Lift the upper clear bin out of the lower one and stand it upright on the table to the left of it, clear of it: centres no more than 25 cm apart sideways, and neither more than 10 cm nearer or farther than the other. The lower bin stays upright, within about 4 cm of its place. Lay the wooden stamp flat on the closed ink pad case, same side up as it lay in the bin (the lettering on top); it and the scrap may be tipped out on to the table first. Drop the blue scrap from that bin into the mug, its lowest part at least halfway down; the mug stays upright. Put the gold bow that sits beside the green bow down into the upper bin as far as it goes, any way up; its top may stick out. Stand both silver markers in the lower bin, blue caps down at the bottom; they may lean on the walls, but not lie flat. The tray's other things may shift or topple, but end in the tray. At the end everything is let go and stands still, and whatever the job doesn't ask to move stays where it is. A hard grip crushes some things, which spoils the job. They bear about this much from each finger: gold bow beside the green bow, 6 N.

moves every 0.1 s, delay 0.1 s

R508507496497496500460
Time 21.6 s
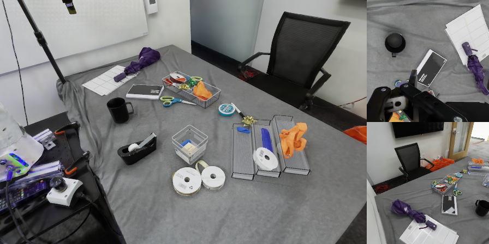C542 R404534444488596526462471588088e319478351

R515514493494491500460
R525523488491485500460
R533528485488481500460
R530522487489484501467
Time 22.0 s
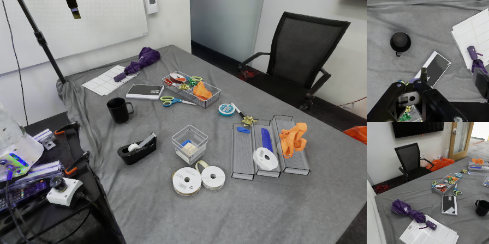C542 R407539442487597520455476586060e322476353

R531522487488483501477
R532521486488481501487
R527516488490483501500
R529518487489482501500
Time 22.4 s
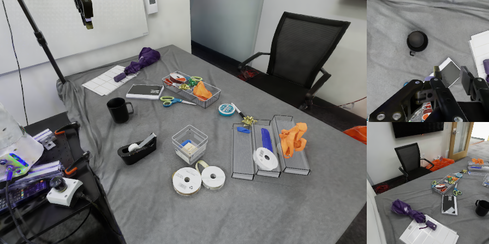C542 R416547438485599508442485580032e331473359

R532521485488480501500
R527517487489483500500
R529519487488482501500
R532521486487481501500
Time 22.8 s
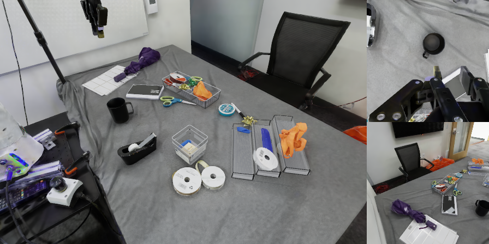C542 R424554434485599495430493571032e339472365

R528516487489484501500
R530519487489483501500
R533521486488481501500
R529516488490483500500
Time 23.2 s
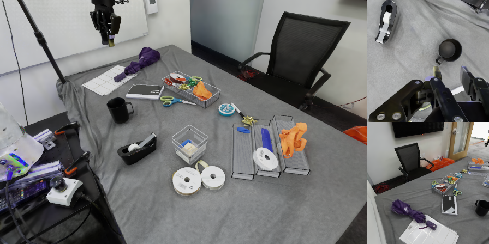C542 R431562430486597482419500559032e347472371

R531519488489483500500
R535521487489481500500
R531518490490483500500
R534521490490482500500
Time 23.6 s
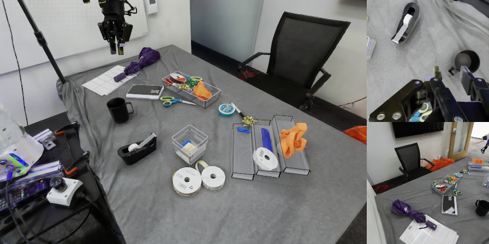C542 R439568425490594469411505544032e353473376

R537523489489481499500
R533519491491484499500
R534521490490483499500
R537522489489481500500
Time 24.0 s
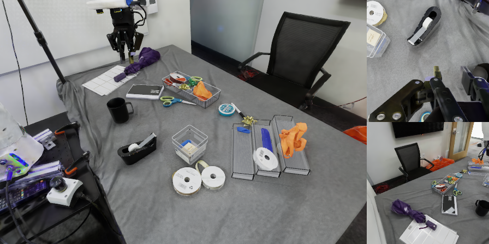C542 R447576422495590458405509529032e360474381

R532518490491483500500
R534521490490483500500
R537522489490481500500
R533518490491483500500
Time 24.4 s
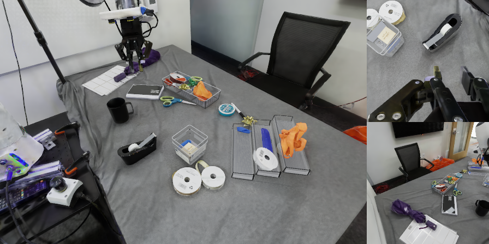C542 R455583418503586448401510512032e365477385

R535521489490483500500
R537523488489481500500
R533519491491484499500
R534521490490483500500
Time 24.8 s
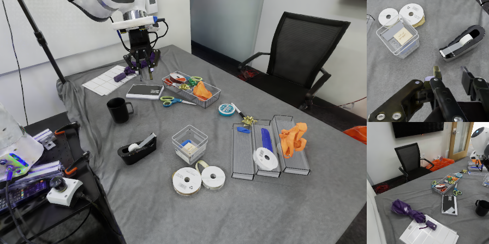C542 R463590414512580441401511494032e370479389

R536523489490481500500
R532518490491483500500
R534522489490483500500
R535523488489481500500
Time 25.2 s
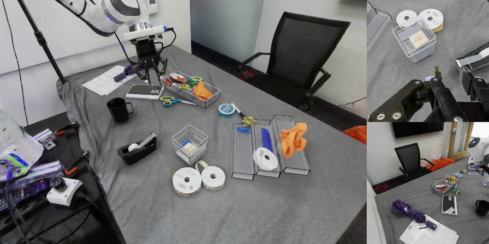C542 R471597410522573436403509477032e376483393

R531520490491484500500
R532523489491483501500
R535524488490481501500
R531519489491484501500
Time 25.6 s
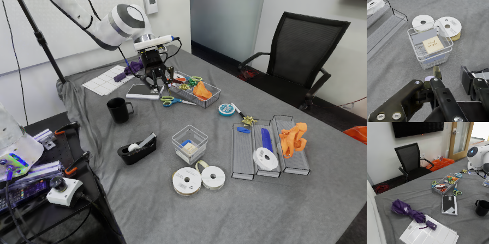C542 R480604407533566433408506461032e381486396

R530520489491484501500
R529519490491485500500
R529517492492485500500
R524514493494488500500
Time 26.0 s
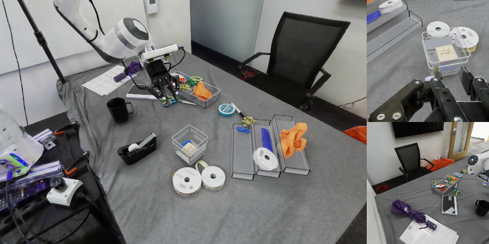C542 R487610403543560433415501447032e385490398

R522512495495490500500
R520509497496491500500
R518507498496492500500
R517506498497493500500
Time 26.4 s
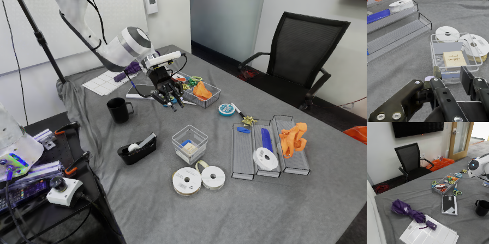C542 R492614401549556433421498439032e388493400

R516506498497494500500
R515505498498494500500
R515505498498494500500
R514505498498495500500
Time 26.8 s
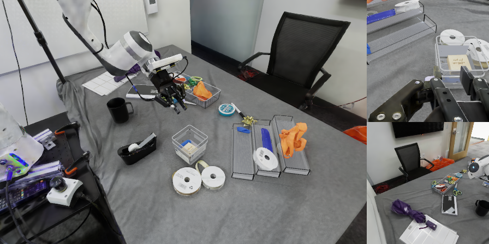C542 R494616400553554434424495435032e390495401

R511503499499496500500
R509501500
R508500500
R508499500
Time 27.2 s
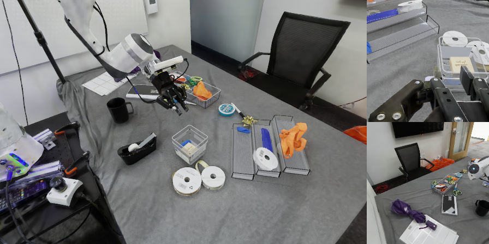C542 R495618400554553434425494434032e391496401

R507499500
R506499500
R504500500
hold
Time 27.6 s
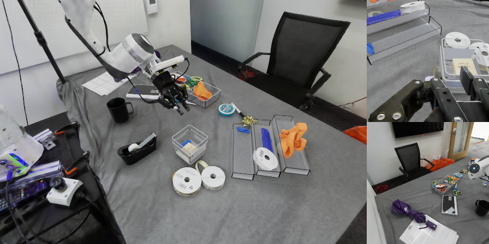C542 R497617400555553435426495433032e391496401

hold
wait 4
R505505492
R511510485
R519517475500499500500
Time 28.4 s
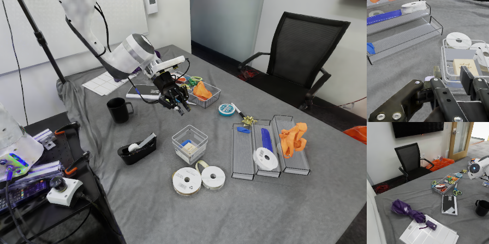C542 R498618399556553436427494432032e392496401

R524521470
R522520474
R520518478
R518516485
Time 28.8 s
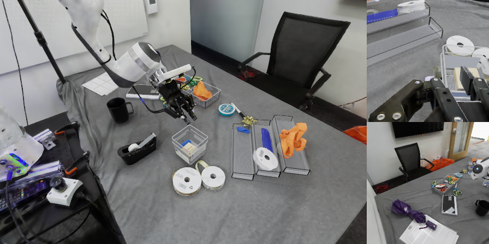C542 R504623390556553436428493431032e396499400

R515513489
R512511492
R511509493
R509508493
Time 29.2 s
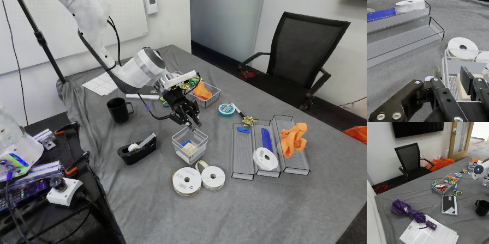C542 R508627386556553436428492431032e399503399

R508507494502501498500
R507507494502501498500
R507506494502501498500
R507506494502501497500
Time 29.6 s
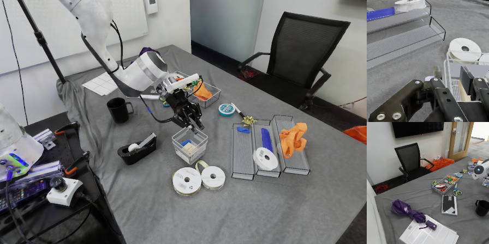C542 R510629384556553436428492431032e401505399

R506505496502501497500
R504504497502501497500
R502503499502501498500
R501502500502501498500
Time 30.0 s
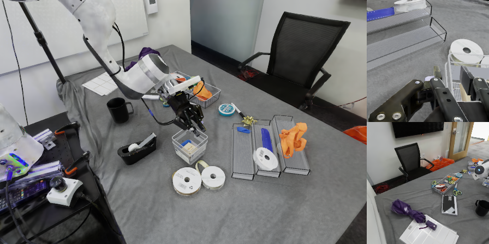C542 R511630382556553436429492430032e402506399

R501501501502501497500
R501500500502501497500
hold
hold
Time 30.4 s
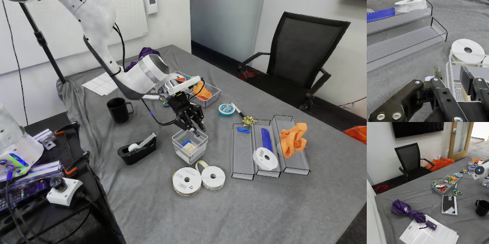C542 R511630382557553437428494431032e402506399

hold
hold
hold
hold
